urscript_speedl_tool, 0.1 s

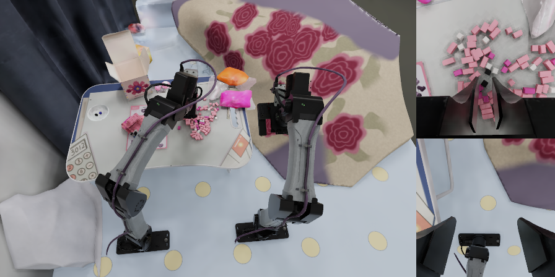R 215 675 410, -5 89 45, 100 2 6, 87. L -79 680 511, 11 68 73, 99 0 -15, 19. Camera 702, -1 87 50, 100 2 0

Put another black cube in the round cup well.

speedl(in_tool([0.000, 0.000, 0.000, 0.00, 0.00, 0.00]), a=5) # right
rq_move(0) # right
speedl(in_tool([0.006, 0.001, 0.000, 0.00, 0.00, 0.00]), a=5) # left
rq_move(203) # left
